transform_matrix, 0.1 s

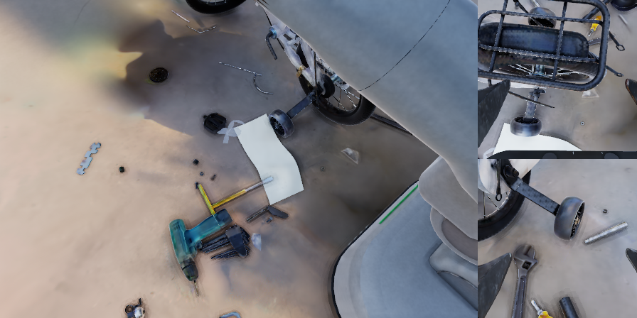R 288 -451 218, 73 31 -61, 38 -92 -2, 101. L 413 -143 440, -8 -52 -85, -99 -6 14, 100. Camera 109 472 956, 35 -29 -89, -65 -76 0
right matrix: 0.571 0.380 0.728 0.288 0.220 -0.925 0.310 -0.451 0.791 -0.017 -0.611 0.218; gripper: 0.101
left matrix: 0.124 -0.989 -0.084 0.413 -0.851 -0.062 -0.522 -0.143 0.510 0.136 -0.849 0.440; gripper: 0.100

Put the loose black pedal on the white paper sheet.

left matrix: 0.198 -0.979 -0.040 0.415 -0.841 -0.149 -0.520 -0.117 0.503 0.136 -0.853 0.424; gripper: 0.101
